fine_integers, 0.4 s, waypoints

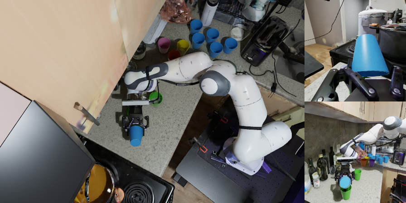R 468 287 140, -64 76 -11, 77 64 -2, 77. Camera 285 389 1424, 17 -22 -96, -79 -61 0
46815,28691,14043,-7419,-15523,-6434,7661

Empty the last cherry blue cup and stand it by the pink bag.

46684,28414,14031,-7446,-15651,-6351,3727
